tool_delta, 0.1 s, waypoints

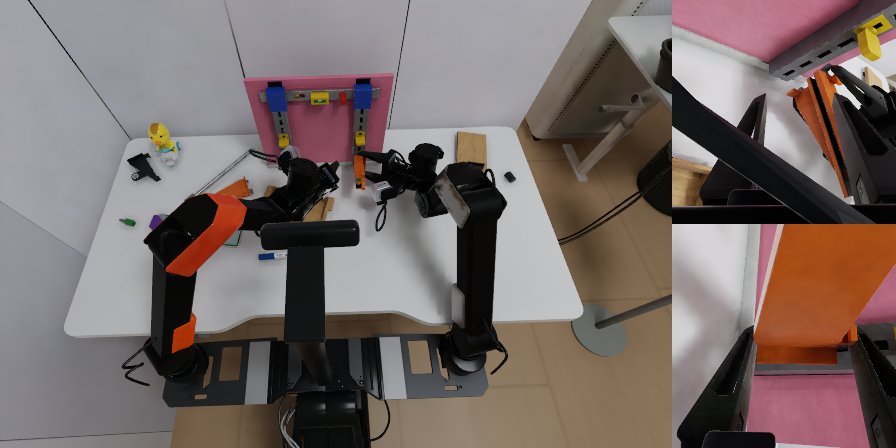R 60 734 603, -87 12 47, 0 -97 25, 55. L -25 688 552, 39 35 85, 71 -70 -3, 42. Camera 806, -1 87 49, 100 1 0

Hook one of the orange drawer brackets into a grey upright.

R501500500500499500487 L468517502498511459501
